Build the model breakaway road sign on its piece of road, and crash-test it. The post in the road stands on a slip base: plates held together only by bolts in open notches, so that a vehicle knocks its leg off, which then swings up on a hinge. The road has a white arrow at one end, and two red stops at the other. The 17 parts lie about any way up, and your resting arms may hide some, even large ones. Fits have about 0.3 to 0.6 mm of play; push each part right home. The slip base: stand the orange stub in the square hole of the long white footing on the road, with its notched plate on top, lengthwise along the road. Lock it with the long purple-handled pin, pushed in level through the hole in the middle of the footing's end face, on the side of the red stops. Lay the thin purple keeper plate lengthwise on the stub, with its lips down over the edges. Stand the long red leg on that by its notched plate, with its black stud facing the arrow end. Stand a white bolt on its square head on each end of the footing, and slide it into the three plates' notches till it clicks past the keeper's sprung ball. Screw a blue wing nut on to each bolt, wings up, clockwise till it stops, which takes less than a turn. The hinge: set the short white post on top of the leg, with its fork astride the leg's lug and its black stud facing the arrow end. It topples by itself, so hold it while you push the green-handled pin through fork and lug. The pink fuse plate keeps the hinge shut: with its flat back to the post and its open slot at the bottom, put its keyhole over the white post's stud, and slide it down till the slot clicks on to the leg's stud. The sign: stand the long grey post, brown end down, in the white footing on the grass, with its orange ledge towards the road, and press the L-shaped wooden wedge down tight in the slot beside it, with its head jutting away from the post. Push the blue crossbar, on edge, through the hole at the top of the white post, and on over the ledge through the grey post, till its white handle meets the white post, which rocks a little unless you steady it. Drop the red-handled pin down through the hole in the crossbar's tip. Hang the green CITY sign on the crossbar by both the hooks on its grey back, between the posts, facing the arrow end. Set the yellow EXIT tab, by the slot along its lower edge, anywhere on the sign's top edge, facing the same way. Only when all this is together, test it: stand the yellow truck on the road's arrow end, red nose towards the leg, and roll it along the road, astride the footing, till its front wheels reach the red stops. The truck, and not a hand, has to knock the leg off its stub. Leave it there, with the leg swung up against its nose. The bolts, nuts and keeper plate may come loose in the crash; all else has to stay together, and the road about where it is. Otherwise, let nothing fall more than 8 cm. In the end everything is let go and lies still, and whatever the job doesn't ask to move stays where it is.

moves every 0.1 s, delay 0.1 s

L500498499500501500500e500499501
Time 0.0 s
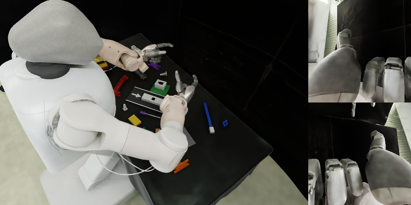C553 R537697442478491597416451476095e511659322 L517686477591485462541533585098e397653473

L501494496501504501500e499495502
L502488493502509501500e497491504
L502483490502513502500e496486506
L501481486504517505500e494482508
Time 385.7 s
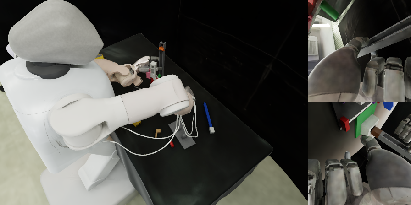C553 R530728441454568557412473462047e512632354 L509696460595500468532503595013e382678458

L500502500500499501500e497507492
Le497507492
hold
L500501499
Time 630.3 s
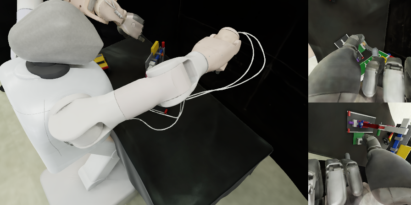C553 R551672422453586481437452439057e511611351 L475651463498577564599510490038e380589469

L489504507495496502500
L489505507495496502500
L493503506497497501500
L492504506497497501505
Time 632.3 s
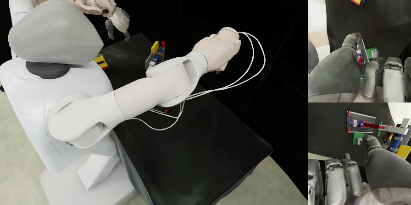C553 R551672422453586481437452439057e511611351 L453662476478593530597519512053e360603473

L490507507496496500500
L493505505497497500500
L493505505497498500506
L491506506496497500506
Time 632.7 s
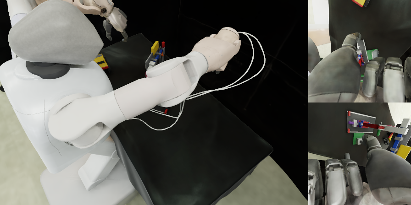C553 R551672422453586481437452439057e511611351 L449665479477594524597520515054e356607472

L490507507496497499500e489515500
L490507507496497499500e489516499
L490508507496496500500
L490508507496496500500
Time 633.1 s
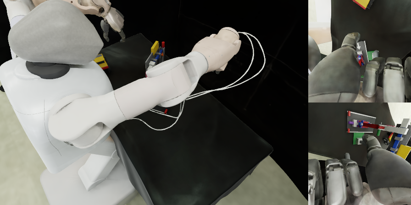C553 R551672422453586481437452439057e511611351 L445667481477596517596520518058e352612472

L490507506496497499500
L491507506496497499507
L491507507496497499507
L490508507497498499500
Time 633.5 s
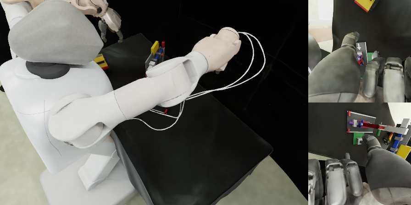C553 R551672422453586481437452439057e511611351 L441670484477597509595521522062e348616471

L490508507497497499500
L491508506496497499500
L490508506496497499500
L490508507496497499500
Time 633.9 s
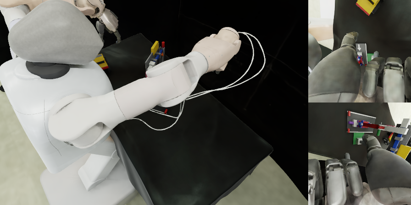C553 R551672422453586481437452439057e511611351 L437674487478598503595520525064e344620469

L493506505498498499500
L493506505498498499507
L492508506497497499507
L491509506497497499500
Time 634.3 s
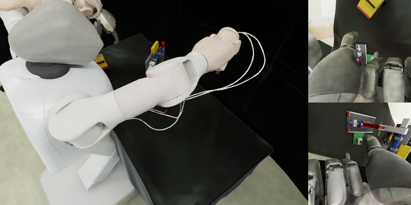C553 R551672422453586481437452439057e511611351 L434676489480598498594520527068e341624468

L490509506497498498500
L490509506497497498500
L490509506497497499500
L491508506497498499500
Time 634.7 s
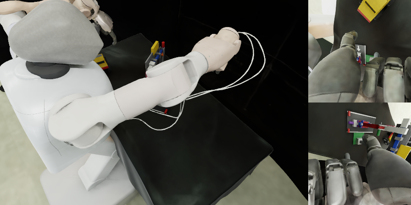C553 R551672422453586481437452439057e511611351 L429680491482598493593519530070e339628466

L492507506497498499500
L492509505497498499506
L492510505498498499506
L492510506498497499500
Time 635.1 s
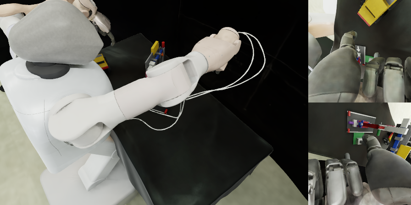C553 R551672422453586481437452439057e511611351 L426684494484598488593519532073e337630464

L492510506498497498500
L491511505498498498500
L491511505497498499500e497497497
L492511505497498499500e498495498
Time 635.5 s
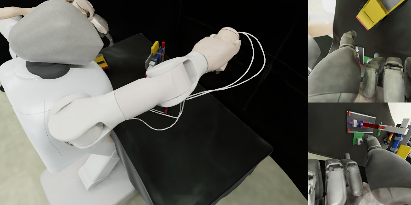C553 R551672422453586481437452439057e511611351 L422688496487598484592518535075e335632462

L493510504498498499500
L493509504
L493510504498498499500
L493511505498498499500
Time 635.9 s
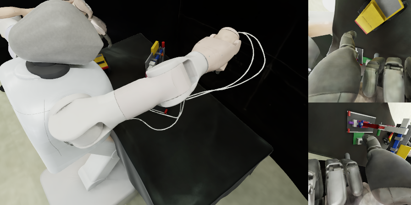C553 R551672422453586481437452439057e511611351 L419692498489597480591518537075e334632462

L493511504498498499500
L494510503
L494509503499499499500
L495508503498499499500
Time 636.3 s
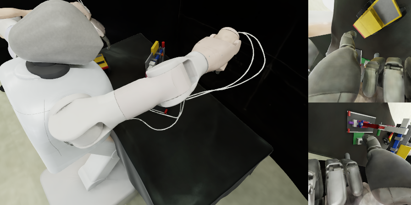C553 R551672422453586481437452439057e511611351 L416696500491597478590518539075e333632461

L496507503498499499500e501494501
L496506503
L496505502
L498504501500499499500
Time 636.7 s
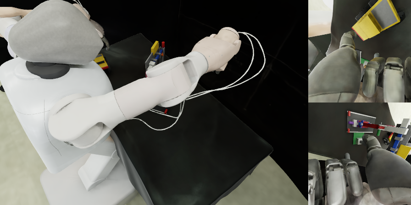C553 R551672422453586481437452439057e511611351 L415699501492597476590517540075e333631461

L498505502
L497505502499499500500
L497504501
L498504501
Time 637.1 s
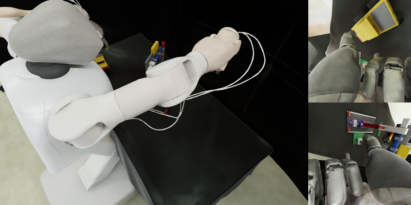C553 R551672422453586481437452439057e511611351 L414701501493597475590517541075e333631461

L498504502500500499500
L498503501
L498503501499499500500
L499504501e502494502
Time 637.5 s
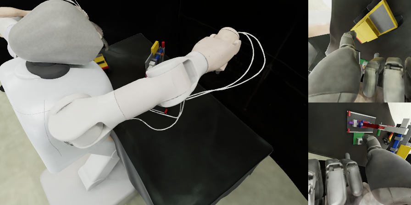C553 R551672422453586481437452439057e511611351 L413702502494596474590517541075e333631461

L499504501e502494502
L497504501
L498503501500499499500
L499503501
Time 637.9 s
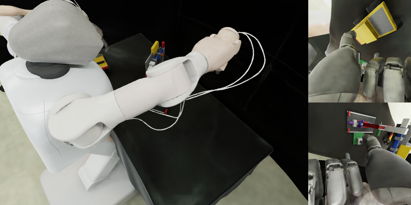C553 R551672422453586481437452439057e511611351 L412703502494596474589517542075e334629462

L498504501
L498503501
L499502501
hold
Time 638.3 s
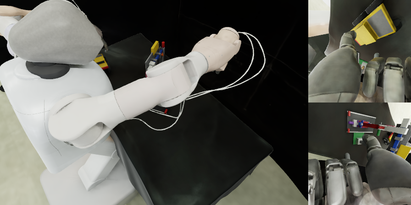C553 R551672422453586481437452439057e511611351 L411704503495596474589516543075e334630462

hold
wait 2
L500506498
L500512497
L499514496
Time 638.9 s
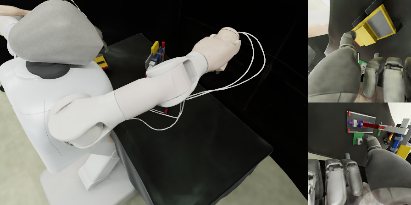C553 R551672422453586481437452439057e511611351 L411706502495596474589516542075e334629462

L499513496
L500512497
L500511497499500500500
L500511497
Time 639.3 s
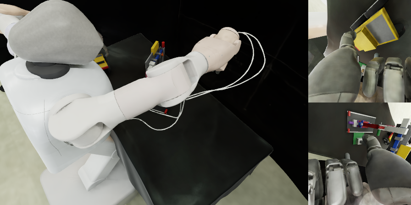C553 R551672422453586481437452439057e511611351 L411712501495596473589516542075e335629463

L500507498
L499506499
L499507499
L500507498
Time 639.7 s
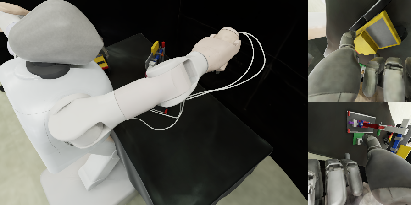C553 R551672422453586481437452439057e511611351 L411715500495596473589516542075e337628464

L500507498
L500507498
L500504499
L500501500500500500482
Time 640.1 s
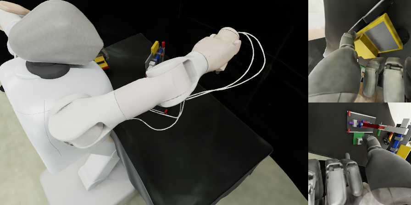C553 R551672422453586481437452439057e511611351 L411718499495596473589516542075e338628465

L500500501500500500482
L500500500500500500494
hold
hold
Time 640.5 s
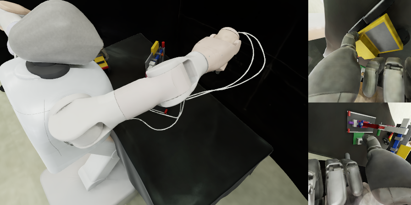C553 R551672422453586481437452439057e511611351 L411718499495596472589517542064e338627465

hold
L500500501500500500485
L500499501500500500485
L500498500500500500485
L500496500
L500491500
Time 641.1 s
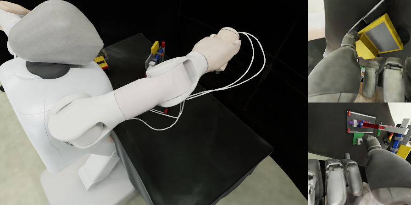C553 R551672422453586481437452439057e511611351 L411718499495596473589517542064e337628465

L500487500
L500485500
L500489500
L501495500
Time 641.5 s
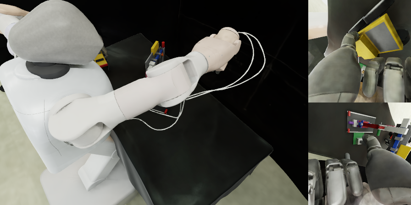C553 R551672422453586481437452439057e511611351 L411713499495596473589517542064e335629463

hold
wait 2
L504499495500499500490
L508500491500497500490
L510500490500497500490
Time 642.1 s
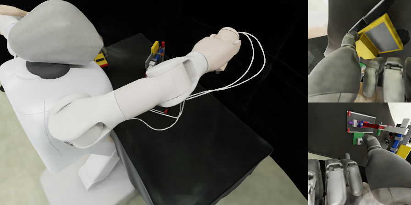C553 R551672422453586481437452439057e511611351 L412712498495596473589517543064e334629462

L510499490500497500490
L510499490500496499490
L509500491500496499490
L509500490500497500490
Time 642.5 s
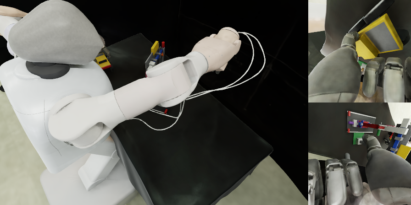C553 R551672422453586481437452439057e511611351 L416712493497596473586516548064e333630461

L510499490500497500490
L510499490499497500490
L509500490499497500490
L509500490500497500490
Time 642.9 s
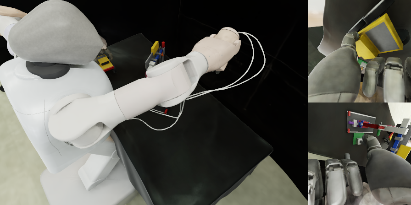C553 R551672422453586481437452439057e511611351 L420712489499596472584516552064e333630461

L510500490500497500490
L510500490500497500490
L508499491500497500490
L508499491500497500490
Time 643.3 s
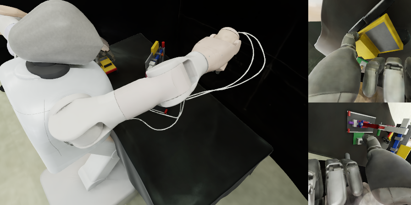C553 R551672422453586481437452439057e511611351 L425712485500596473581516556064e334630462

L509500490500497500490
L510500490500497500490
L510499490500497500490
L510499490500497499490
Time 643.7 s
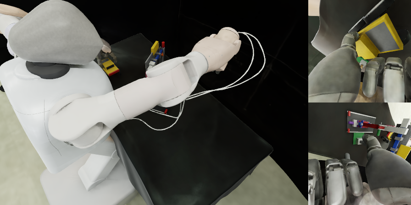C553 R551672422453586481437452439057e511611351 L428712481501596473578516560064e335629463

L510500490500496499490
L510500490500496500490
L509499491
L509499492499498500490
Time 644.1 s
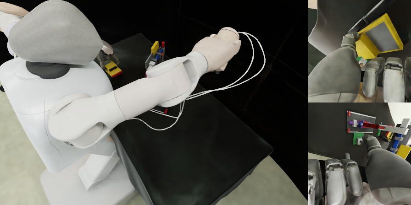C553 R551672422453586481437452439057e511611351 L432712477503596473575516564064e337628465

L510500491499496500490
L510500490500496500490
L509500490500497500490
L510500490500497500490
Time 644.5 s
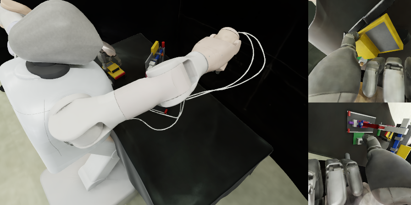C553 R551672422453586481437452439057e511611351 L436711473504596472572517568064e340626467

L510500490500497500490
L510499489500497500490
L508499491
L508500491500498499490
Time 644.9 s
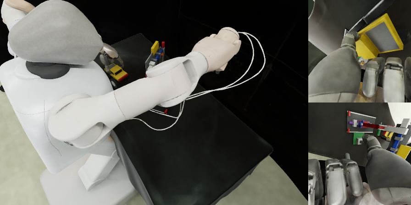C553 R551672422453586481437452439057e511611351 L441711469505596473569517571064e345624470

L509500491500496499490
L510500490500496500490
L510500490500497500490
L510500489500497500490
